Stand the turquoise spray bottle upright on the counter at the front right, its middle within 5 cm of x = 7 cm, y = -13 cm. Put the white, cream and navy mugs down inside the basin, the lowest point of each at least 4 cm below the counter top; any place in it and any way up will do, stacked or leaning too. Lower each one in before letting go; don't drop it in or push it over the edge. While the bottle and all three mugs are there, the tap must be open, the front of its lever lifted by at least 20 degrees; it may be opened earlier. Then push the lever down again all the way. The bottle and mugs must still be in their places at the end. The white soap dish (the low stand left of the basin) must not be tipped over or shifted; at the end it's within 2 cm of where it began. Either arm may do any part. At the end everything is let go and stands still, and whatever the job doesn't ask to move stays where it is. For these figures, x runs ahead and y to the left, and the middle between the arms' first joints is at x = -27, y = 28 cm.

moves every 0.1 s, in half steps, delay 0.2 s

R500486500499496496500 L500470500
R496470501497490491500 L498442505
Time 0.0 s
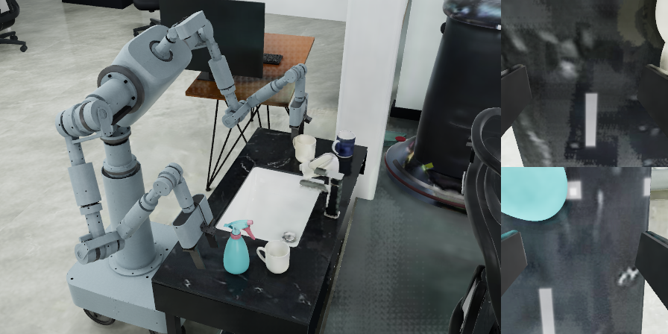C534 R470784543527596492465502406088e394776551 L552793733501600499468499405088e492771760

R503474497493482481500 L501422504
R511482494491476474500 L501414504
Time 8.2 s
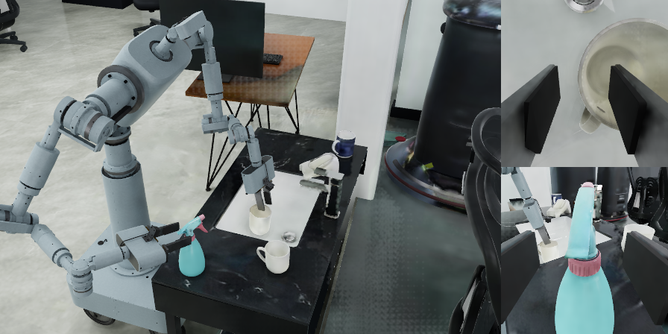C534 R450760545580513558559501419067e326763560 L516812647518598487441500420039e479773733

R494466496496508506500 L506390506499500496500
R518450519493514511500 L527394522496498495500
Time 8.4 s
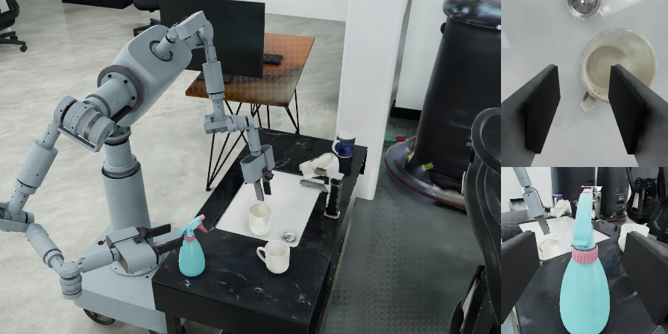C534 R446758542581515557558500418067e323760559 L515800648518598487440500420039e482770729

R539438533492520513500 L545400537493498492500
R554446532490522514500e497494491 L561412552492498490500
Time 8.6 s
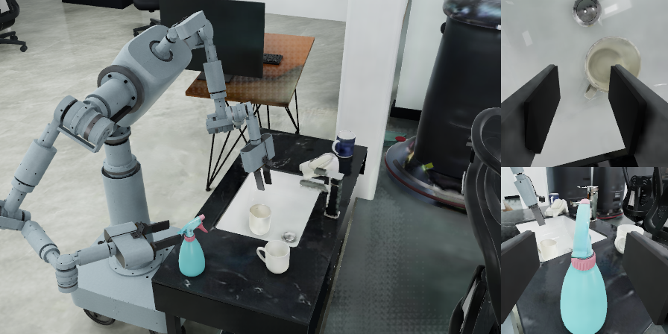C534 R448752543583519552553501415067e321759560 L517788650519597486441500419039e485767727

R566458523489524517500 L573424561491498488500
R587476505490526519500 L582434568491496486500
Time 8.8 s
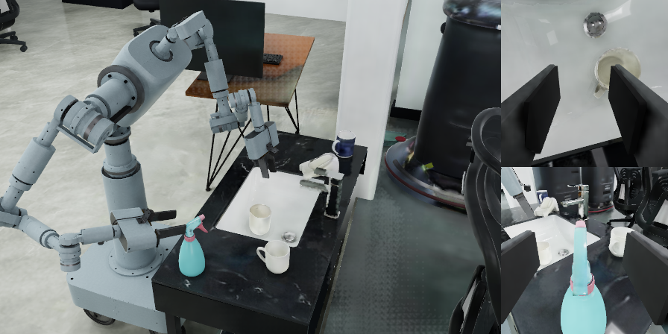C534 R454747546586526544545502411067e320757558 L523779655523596483441500419039e490765728

R600494489489530523500 L583442572491496488500
R604510477489532523500 L587452575493496488500
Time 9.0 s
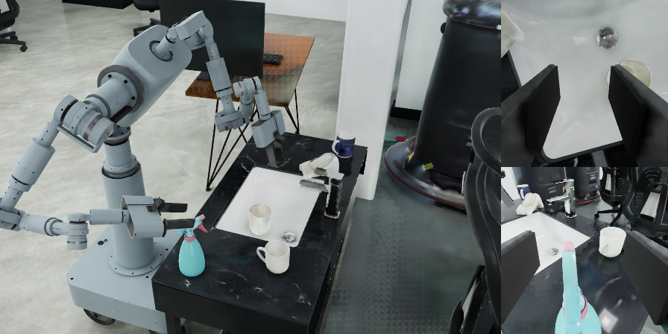C534 R463744546588534533534502406067e322756550 L532771662528594480442500418039e495764732

R606520470490530520500e617504388 L590458578493496486500
R604534475494532524500e652528415 L591468582491496488500
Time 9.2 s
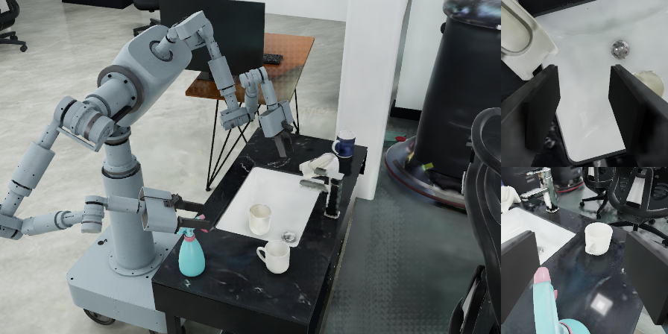C534 R475745544588543520521502402067e331755538 L541766670532592478443500418039e499763738

R606536481494538524500 L592476584492496490500e510504552
R599548498498540524500 L593486586494494489500e498510547
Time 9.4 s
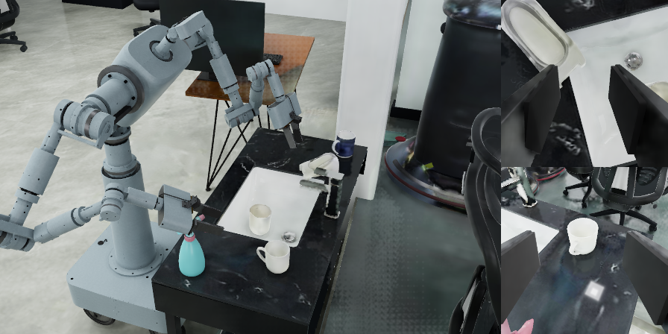C534 R486751541585553508508503400067e346757529 L551762679536590475444500417039e502763745

R600550506499542522500 L591494582494494489500
R592556518504542522500 L590506585495496491500
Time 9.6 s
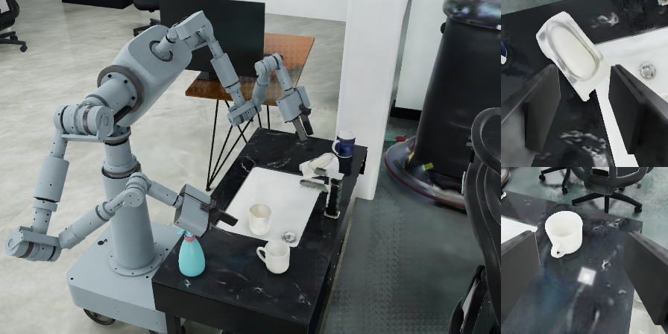C534 R496757539578562494491501400067e367762527 L561760688541587473445500416039e503763751

R584560527507542521500e675548609 L591514586495496491500
R564550524506532517500e625538612 L591522586495494491500e486510556
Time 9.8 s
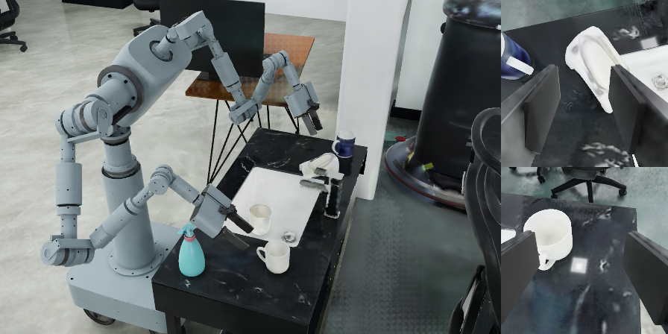C534 R505764540570569481474501404067e387768534 L572760696545585471446500416039e503764759

R547538530509522512500 L589528587495494493500e483510548
R524518515504512505500 L580530580496496495500
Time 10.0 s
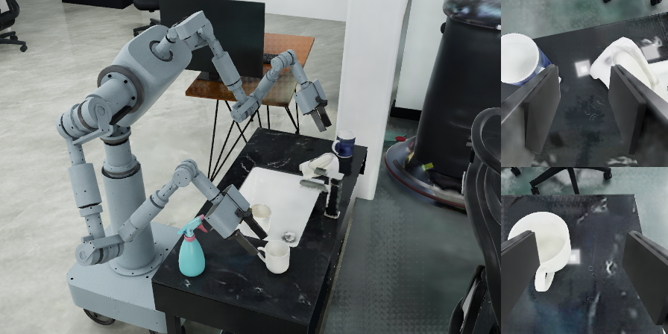C534 R512771543562574474462500408067e401771544 L582762705548582470448500415039e502765765

R506502506e514514546 L576530575498496494500
Re508516552 L556526556
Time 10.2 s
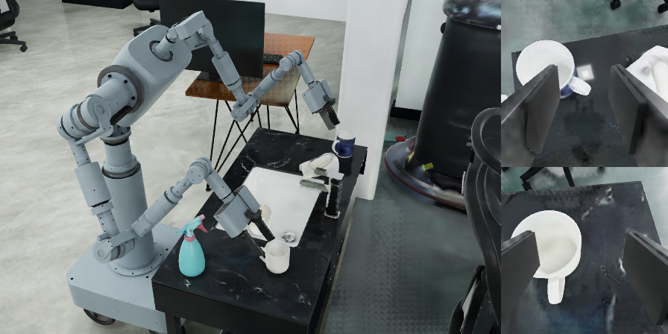C534 R516773544559576472457501410067e406773550 L591765714551581469449499414039e501765770

R499502504 L540520539499498496500
L520508520
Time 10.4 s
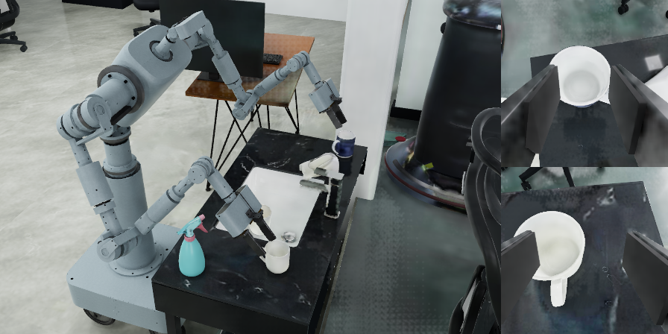C534 R515773544559576472457501410067e407774553 L598768720552580469450500413039e501765775

Re504502511 L503504508
Re504504518
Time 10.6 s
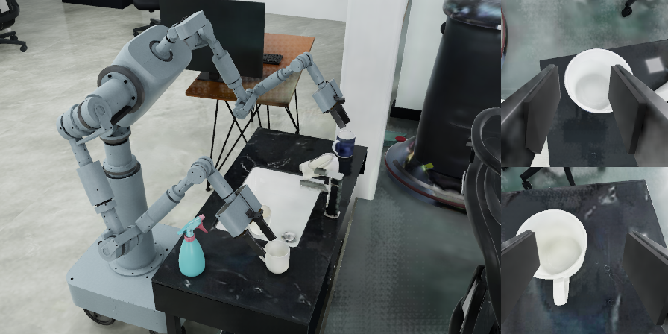C534 R515773544559576472456501410067e407775555 L601769723554579469450500413039e500765776

hold
hold
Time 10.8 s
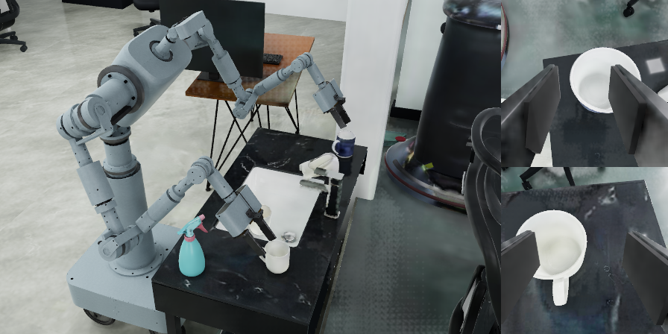C534 R516773544559576472456501410067e407775556 L600769723553579469450500413039e500765776

hold
hold
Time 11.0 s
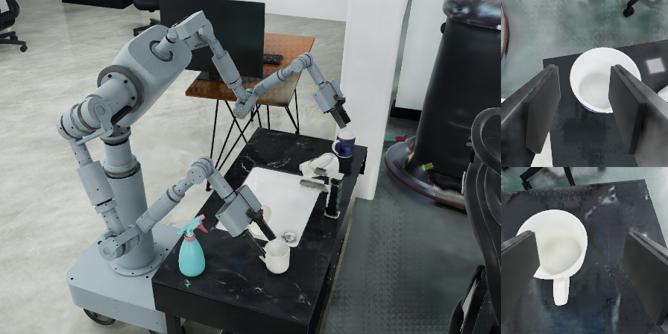C534 R516773544559576472456501410067e408775556 L600769723553579469450500413039e500765776

hold
hold
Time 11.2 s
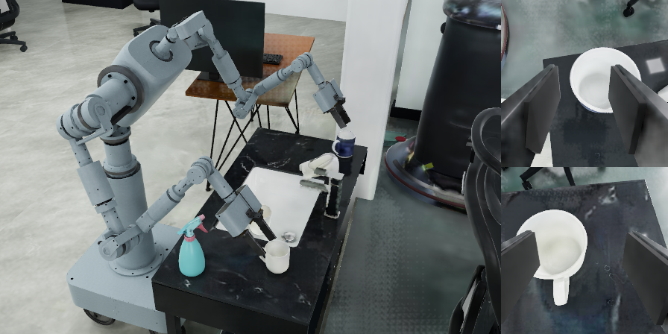C534 R516773544559576472456501410067e408775556 L600769723553579469450500413039e500765776

hold
R515518495501504502474 L513522502
R533536490501510502474 L527542505
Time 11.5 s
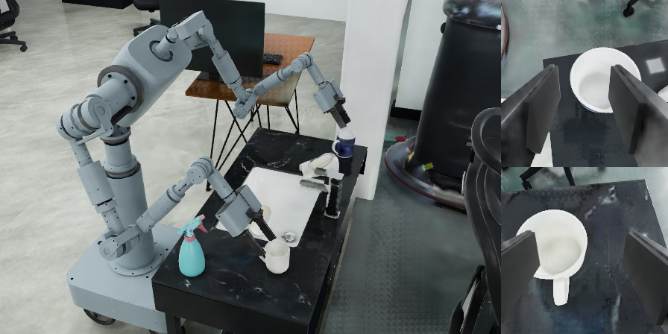C534 R515773544559576472456501410067e408775557 L600769723553579469450500413039e500765776

R529546492500506500490e501512544 L522552501
R519550493e490516548 L518554496
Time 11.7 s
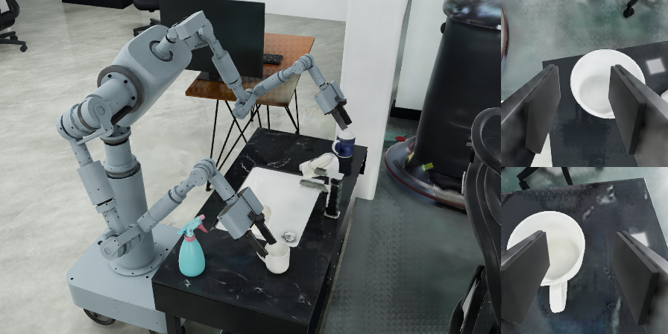C534 R519777542557576470453501412043e408776559 L603773723554578469450500414039e499766777

R509542497 L511542494
R506530498 L507530495
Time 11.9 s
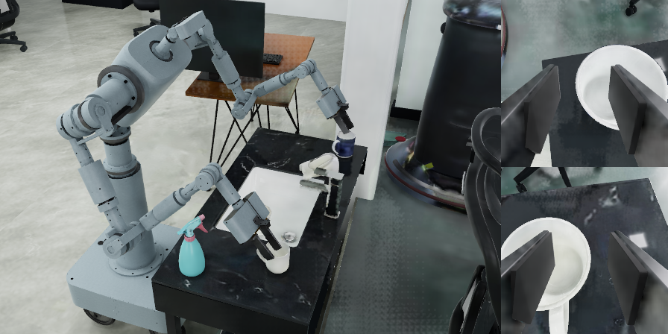C534 R521782542558576470453501412041e408777563 L606779722554578469450500413039e498767777

R503516497 L504516499
R500504500e504502518 L500506500
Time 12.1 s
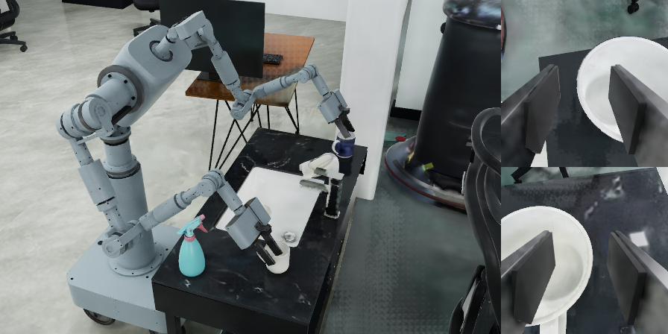C534 R522785541558576470453501412041e407777564 L607782722554578469450500413039e497767777

Re506502517
hold
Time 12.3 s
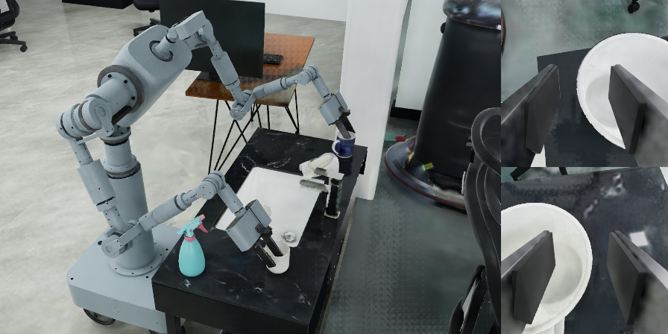C534 R522786541557576470453500412041e406778565 L607783722553579469450500413039e497767777

hold
hold
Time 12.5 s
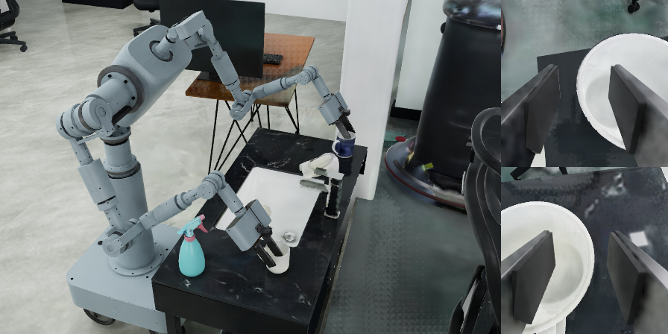C534 R522786541557576470453501412041e407778566 L607783722553579469450500413039e497767777

R500500500500500500460 L501500497501500502460
R500500500500500500460 L502500495501500502460
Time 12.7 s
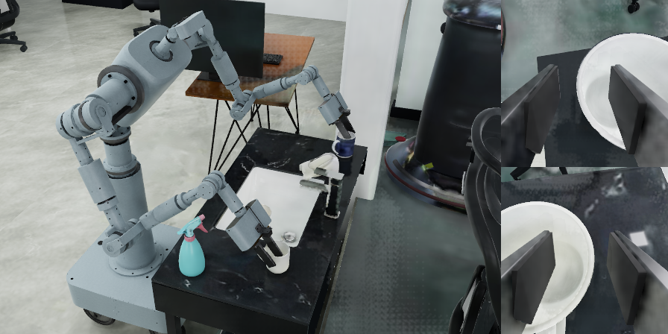C534 R522786541557576470453501412041e407778566 L607783722553579469450500413039e497767777

R500500500500500500478 L503498497500500500478
R500500500500500500488e504502518 L502500499500500500488
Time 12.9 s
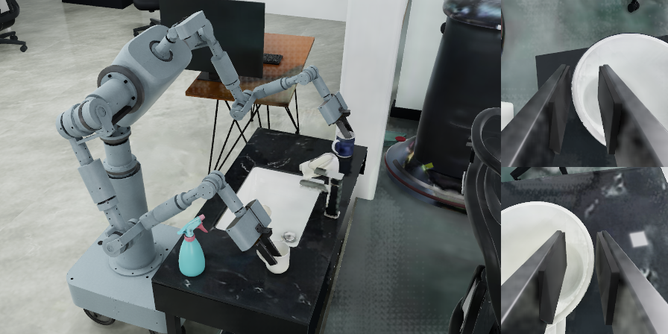C534 R522786541557576470453501412013e407778566 L607783722553579469450500413012e497767776

R500500500500500500488e504502518 L500502500500500500488
R499502503500500500488 L500502500500500500488
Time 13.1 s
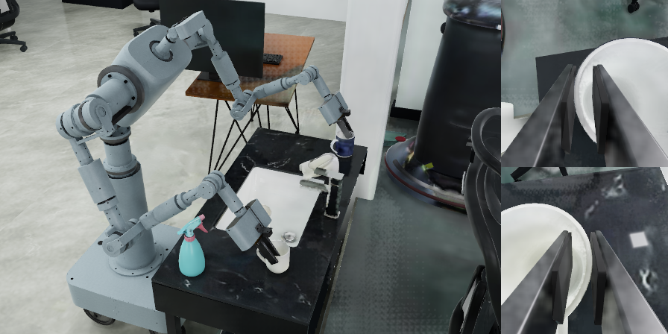C534 R522786541557576470453500412013e407778567 L607783722553579469450500413012e497767776

R500484500 L500484500
R499468498 L500466500
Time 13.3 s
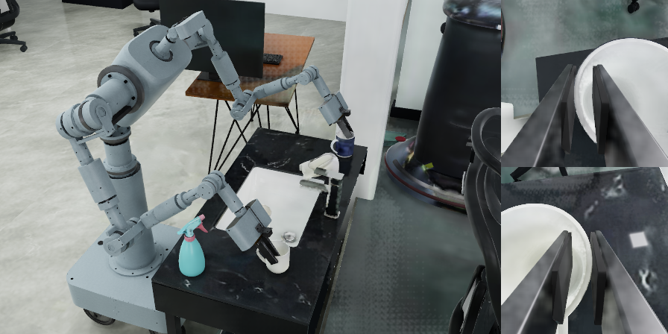C534 R522786541557576470453501412013e407778568 L607783722553579469450500413012e498767776

R502462499 L500464500
R502466499e530494530 L502466499
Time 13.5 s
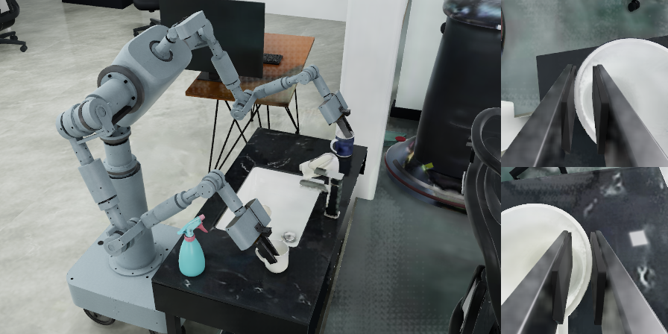C534 R522783541557577470453500412013e408778568 L606781722552579470450500413012e499766776

R502480499e520498531 L502480499
R501496504 L502494499
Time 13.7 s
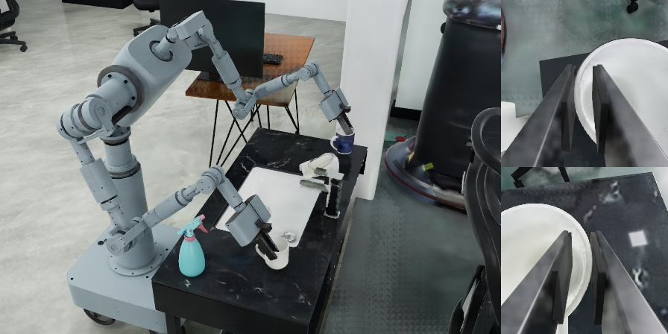C534 R522780541557577470453500412013e411777569 L606777722553579470450500413012e500765776

hold
hold
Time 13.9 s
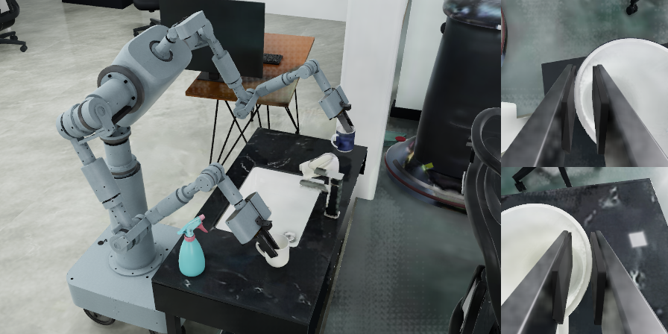C534 R522779541557577470453500412013e412777571 L607776722553579470450500413012e501765776

R503502526501494502490 L488480491
R509504554499488503490 L474462482502502499490
R516506586498482501490 L460440466501506497490
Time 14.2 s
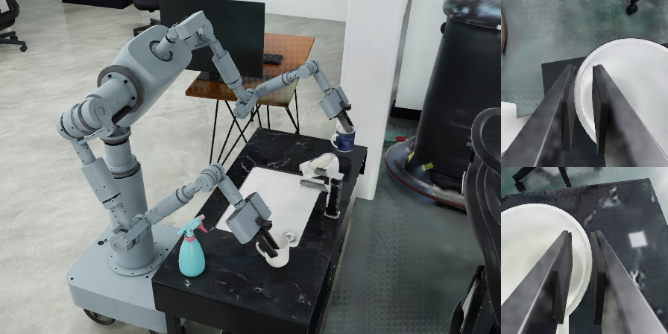C534 R522779543557577471454500411013e412777572 L605775721552580470450500413012e501765775

R518508610497476503490e507504566 L447426453501508497490
R520510620497472503490e509504578 L438424439501508496490
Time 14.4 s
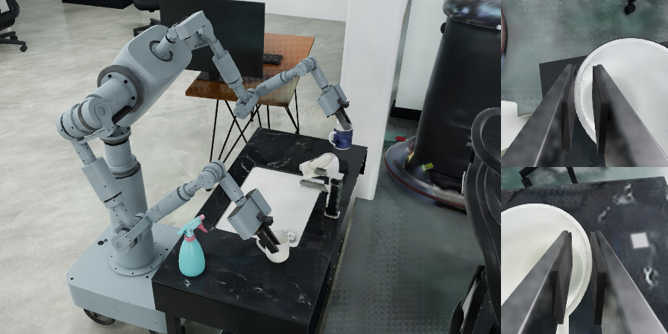C534 R524779552559577474460499408013e413777575 L601769718552580470449501414012e503764774

R521508629499472503490 L434426430501508496490
R521510629497472503490 L430438419501510497490
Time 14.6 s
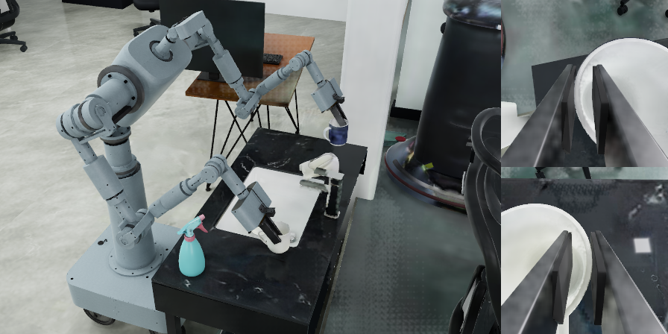C534 R526780565560577479470497405013e413778582 L594761712552579469446502416012e505763770

R523508628496470501490 L430450411499508496490
R520506620496472501490e507494566 L429468404499506496490e492502418
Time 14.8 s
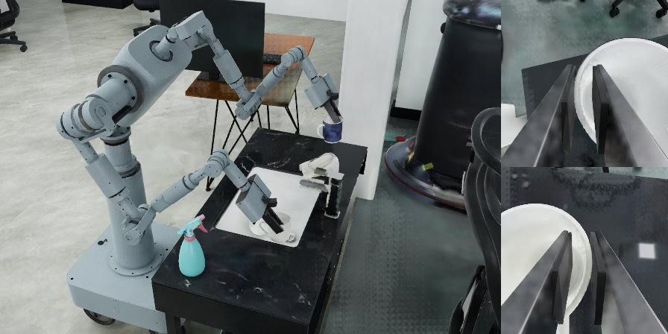C534 R528782579561578485481496402013e414778587 L586754704552579468443503418012e506762764

R519506612496474501490e507492568 L430480400501506497490e483504411
R514522593499480503490 L429492396499506498490
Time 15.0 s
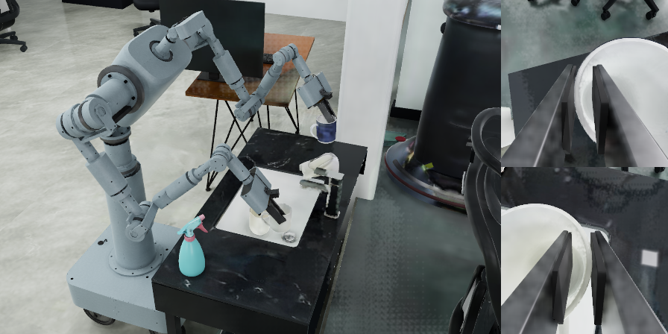C534 R531782592562578490492494401013e415777592 L579750694553578467442504419012e506762756

R511534566496486501490 L430502395499506498490
R507564542492494503490 L427516399502508499490
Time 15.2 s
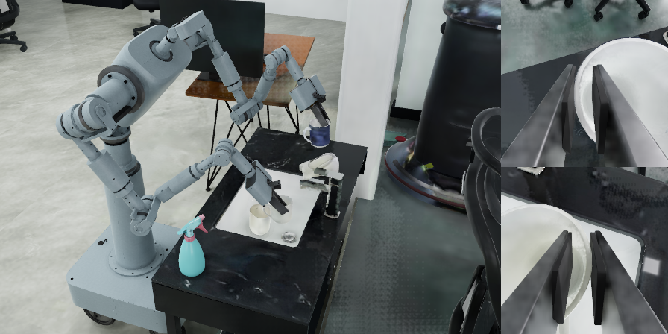C534 R532784602562578495500493400013e415777597 L572749683553578465440505420011e504762748

R503588526491498503490 L429526402504508499490e459512440
R499608515492498503490 L432546412504508501490e453520457
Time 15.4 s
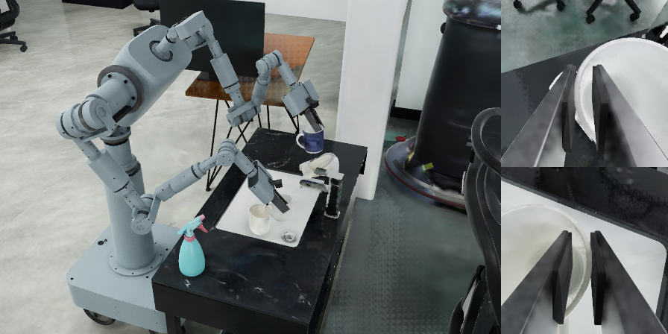C534 R534790607562578494503490401013e413777598 L564750672552578465438506421011e501763741

R498622507492500503490e454512514 L432560418503508501490
R497608503494502502490e463508515 L440580434504508501490
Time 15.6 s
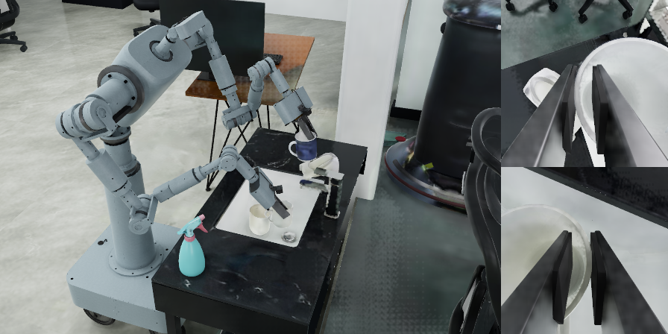C534 R534802609562578492503488401013e408779599 L556754662551578464436507423011e496765737

R496586506 L447596447507508502490
R498554505 L463610462507504502490
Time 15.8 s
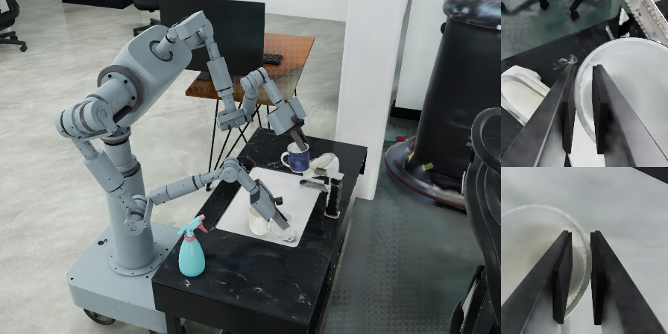C534 R534815610561579490503485401013e404780600 L550762654551578463434508425011e491768736

R497534503 L475618471508502499490
R499516503 L486624486509498497490e470526541
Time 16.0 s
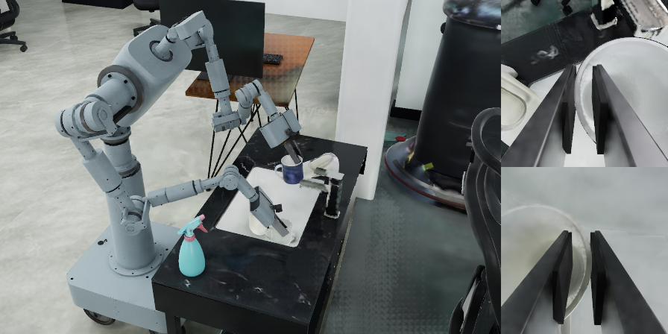C534 R533821610561579490503485401013e402780600 L546774649550579464432509427011e486771738

L498624494507496495490e471524542
L502624499507498495490
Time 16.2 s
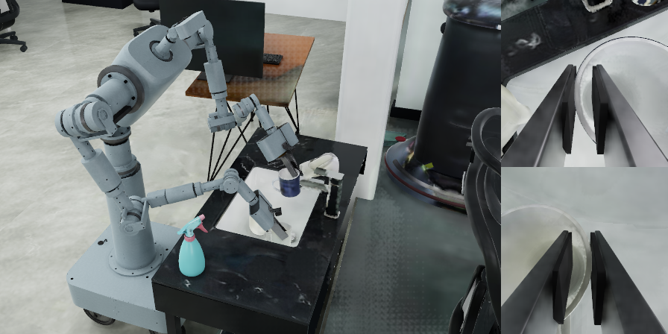C534 R534823610561579490503485401013e402781600 L545787647551579467433512427011e482774742

L502622499506498498490
L500600500
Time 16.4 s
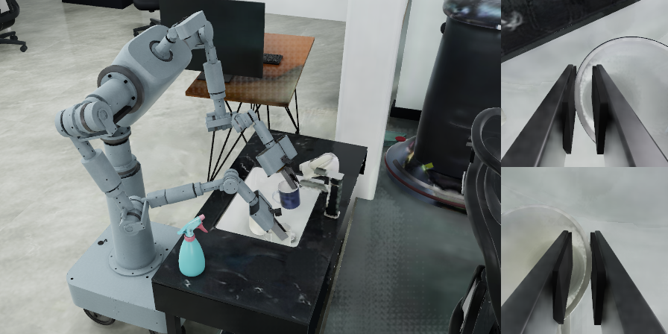C534 R534823610561579490503485401013e402781600 L545800646553579469434515426011e480776746

L500578500
Re500498513 L501554502e475508502
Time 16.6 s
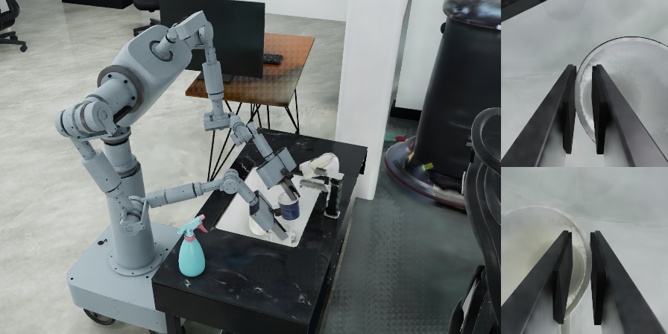C534 R534823610561579490502485401013e402781600 L545812646553579470435516426011e477778748

Re500498513 L501534502e478506497
L497516499
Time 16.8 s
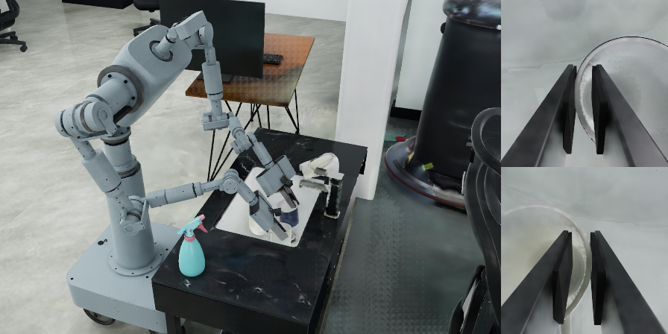C534 R534823610561579490503485401013e402781600 L546818646553579470435516426011e475778749

L498504501
hold
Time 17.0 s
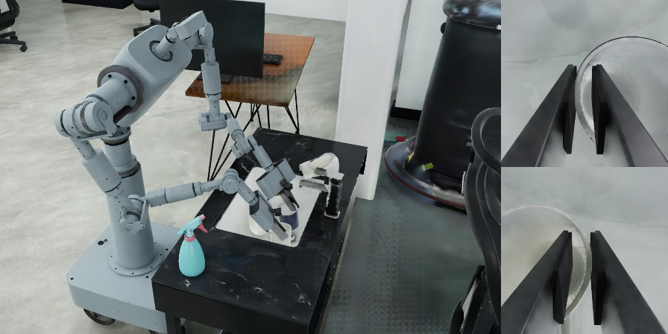C534 R533823610561579490503485401013e401780601 L545820646553579470434516426011e474779749

hold
R500500500498500501528 L500500500502498499540
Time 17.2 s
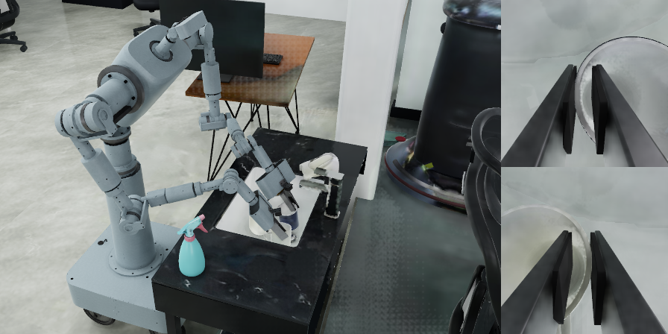C534 R533823610561579490503485401013e401780601 L545820646553579470434516426011e474779749

R500500500498500501528 L500500500500498500540
R500498500500500500516 L499498498500500500538
